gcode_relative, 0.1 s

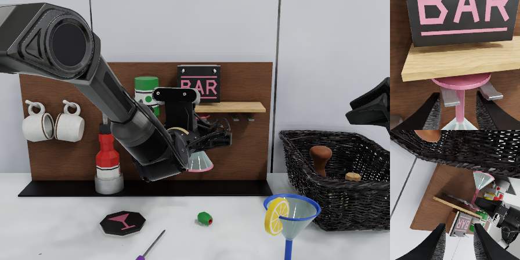R 451 -250 200, 61 68 -41, -79 49 -37, 27. L 568 17 139, 97 -22 -9, -22 -98 0, 32. Camera -185 29 355, 96 -2 -28, -2 -100 0

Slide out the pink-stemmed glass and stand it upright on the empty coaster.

T1 G91 G1 X0.0 Y0.0 Z0.0 A0.0 B0.0 C0.0 S27.5
T2 G91 G1 X3.9 Y-0.6 Z-0.5 A0.0 B0.0 C0.0 S30.7
